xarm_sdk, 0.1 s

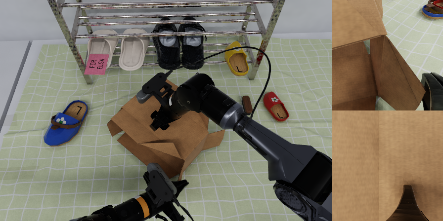R 384 47 162, 28 29 -92, 72 -69 0, 50. L 198 1 114, 49 -75 -45, -83 -55 2, 0. Camera 6 50 777, 54 -2 -84, -3 -100 0
right.set_servo_cartesian([383.9, 46.9, 162.4, 180.0, -23.6, 46.5])
right.set_gripper_position(427)
left.set_servo_cartesian([198.3, 0.7, 114.4, 177.5, -63.5, -54.3])
left.set_gripper_position(0)

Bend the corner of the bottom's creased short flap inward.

right.set_servo_cartesian([373.6, 39.3, 135.4, 180.5, -18.3, 46.3])
left.set_servo_cartesian([208.9, 21.2, 116.5, 178.4, -63.7, -51.8])
left.set_gripper_position(3)
